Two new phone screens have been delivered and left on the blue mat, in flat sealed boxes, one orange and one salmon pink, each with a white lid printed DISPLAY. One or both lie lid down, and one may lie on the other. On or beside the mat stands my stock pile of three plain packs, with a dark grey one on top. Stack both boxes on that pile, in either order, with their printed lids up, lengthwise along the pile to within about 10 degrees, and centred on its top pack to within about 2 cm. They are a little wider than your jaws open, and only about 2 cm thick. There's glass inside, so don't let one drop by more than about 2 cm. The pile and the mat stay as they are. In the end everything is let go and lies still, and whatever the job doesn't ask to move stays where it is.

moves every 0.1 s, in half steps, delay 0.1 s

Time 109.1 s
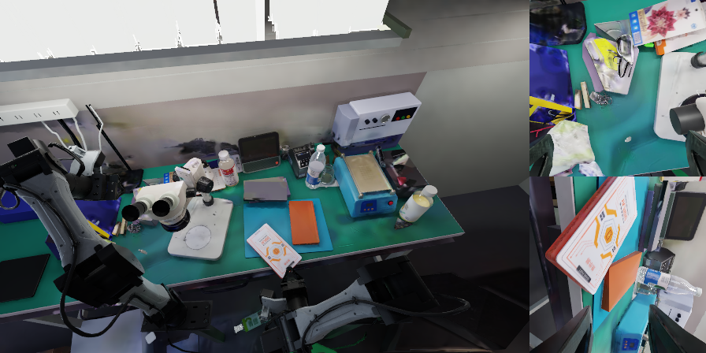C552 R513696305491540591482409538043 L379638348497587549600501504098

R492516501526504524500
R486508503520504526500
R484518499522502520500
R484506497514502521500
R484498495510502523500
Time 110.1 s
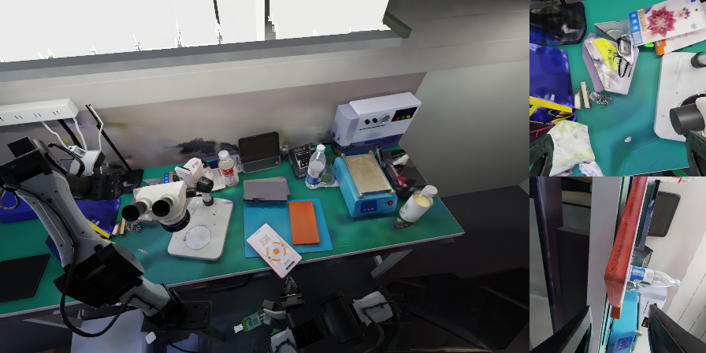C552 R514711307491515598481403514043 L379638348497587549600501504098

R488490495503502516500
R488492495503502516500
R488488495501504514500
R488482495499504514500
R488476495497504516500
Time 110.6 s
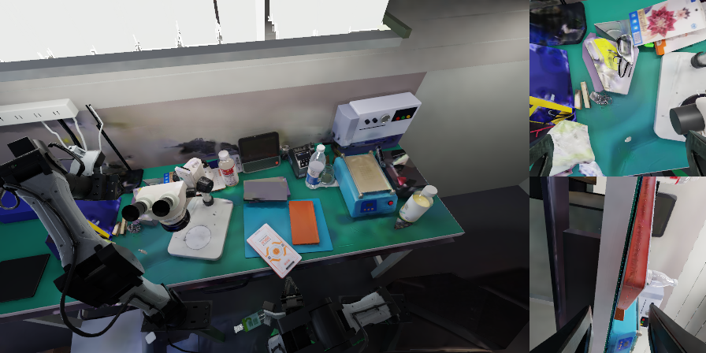C552 R514714307491512599481402510043 L379638348497587549600501504098

R490476495497504514500
R490476495497504514500
R490478495497504512500
R492480497497502512500
R496484498497502508500
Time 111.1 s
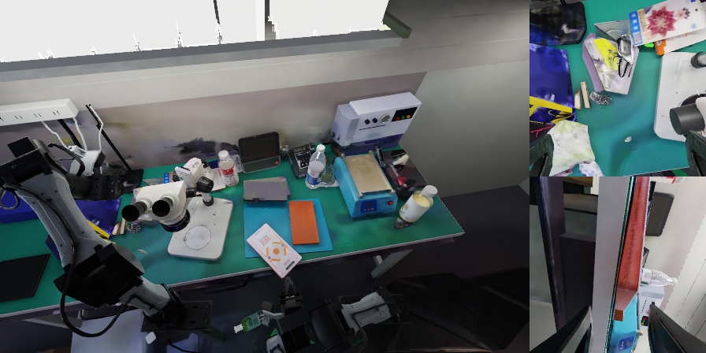C552 R513712306491511599484402509043 L379638348497587549600501504098

R496486498497502508500
R498488498497502506500
R500494500
hold
R504502502
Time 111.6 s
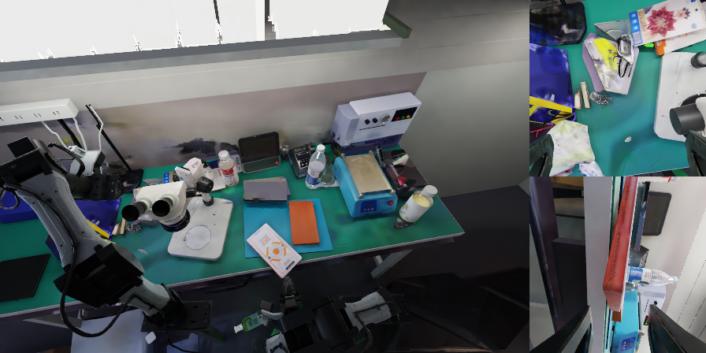C552 R512710306490512599488401511043 L379638348497587549600501504098

R504504502
R502502502
R502502500
hold
hold
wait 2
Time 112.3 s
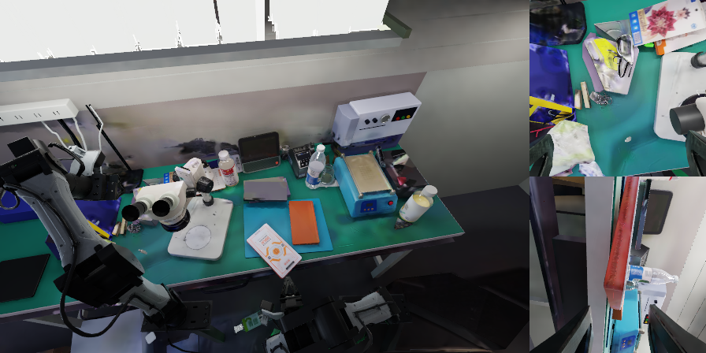C552 R512710306491512599487401511043 L379638348497587549600501504098

R498466498486498505500
R498430496475498508500
R496400496461498515500
R488396495455498516500
R491420507457500512500
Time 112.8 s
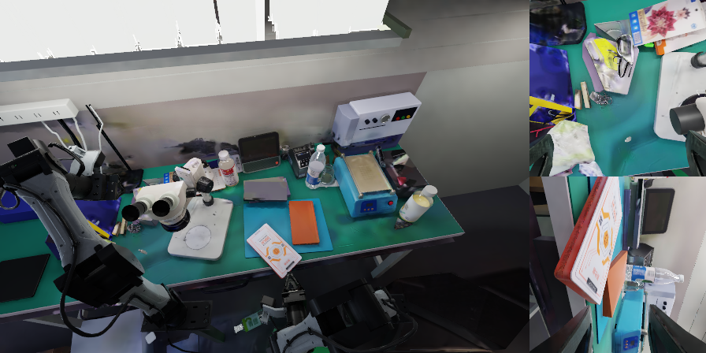C552 R512694305487528595499404528043 L379638348497587549600501504098

R490440521458502507500
R489466537467512511500
R486480543473518516500
R476490550478524524507
R468490555479528532507
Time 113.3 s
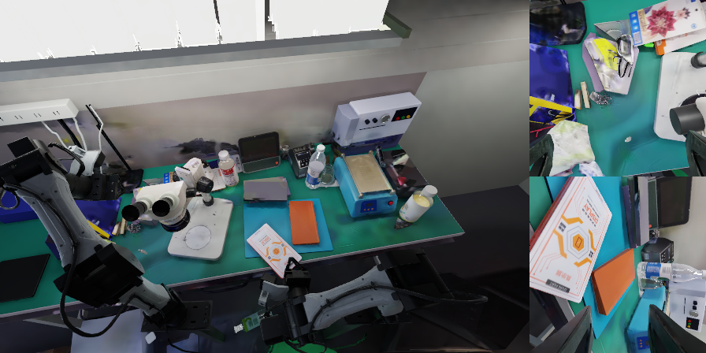C552 R513685311492546588510412547045 L379638348497587549600501504098

R463484559479530540508
R459482562480530546500
R457482564484528548506
R455484564486528549500
R453486566486528551506
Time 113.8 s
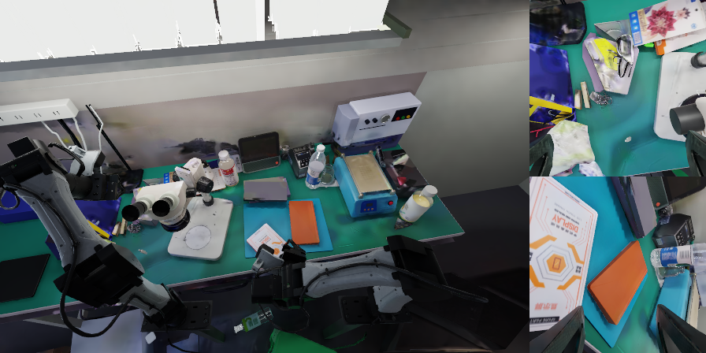C552 R510683324500556583537423552056 L379638348497587549600501504098

R452486568486530553505
R450490570489530555507
R450494572493530557500
R448504573495530557506
R446510577495532557500
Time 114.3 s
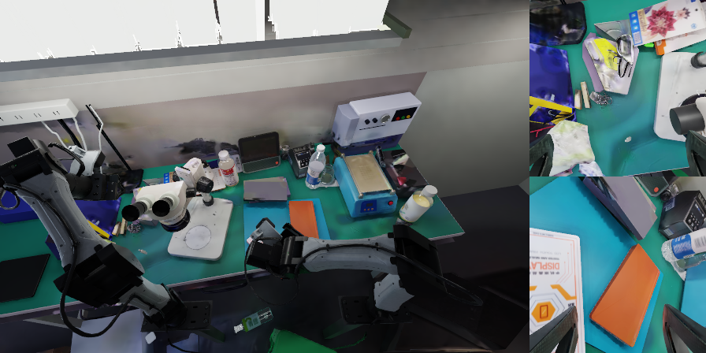C552 R508682337502563578564440547066 L379638348497587549600501504098

R444514579497532556506
R445516581497532558500
R445518585501532560507
R443520587503532562505
R441522589507532564507
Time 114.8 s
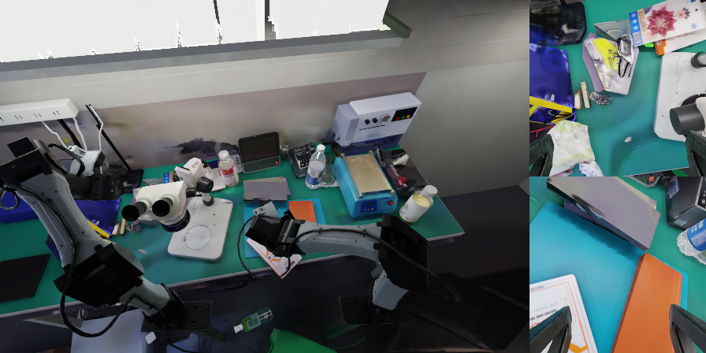C552 R504688352500566575587464532077 L379638348497587549600501504098

R441524589507530564500
R447524581509526557500
R452524572510520549500
R457524562511516539500
R462528553510512529500
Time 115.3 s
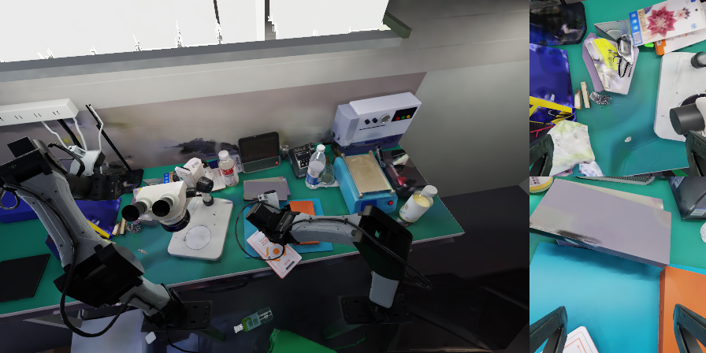C552 R499694363495565576597486518081 L379638348497587549600501504098

R470530547510510523500
R475530542510508519500
R479524538510506519500
R485518531507506515500
R486520527507506513500
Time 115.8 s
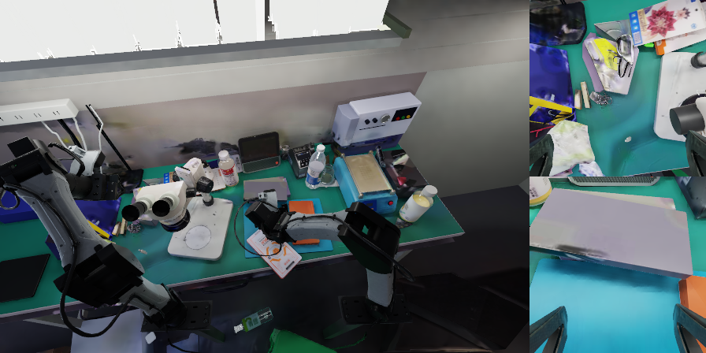C552 R497699368493563578599492515081 L379638348497587549600501504098

R486520527505506512500
R488524527505506512500
R490526529505506512500
R490524529507506513500
R490520525507506511500
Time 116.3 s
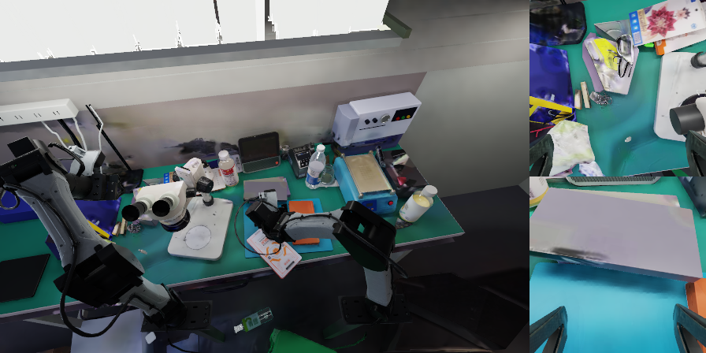C552 R497701370493562578599494514081 L379638348497587549600501504098

R490518521505504510500
R490512519505504510500
R491510517505504510500
R491510517505504508500
R493510517505504508500
